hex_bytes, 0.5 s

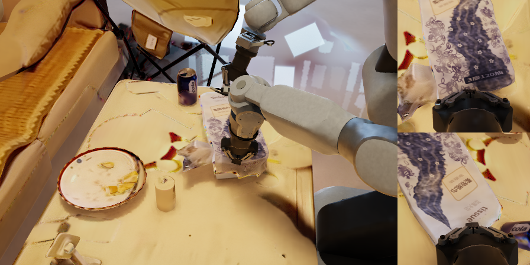R 73 792 1110, -38 91 -20, -88 -28 39, 0. L 96 802 829, -4 96 29, 99 7 -11, 0. Camera 851, 0 64 77, 100 0 0

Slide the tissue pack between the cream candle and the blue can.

87E9268847A7772802FFF79F4EB82E84D81E870FFF
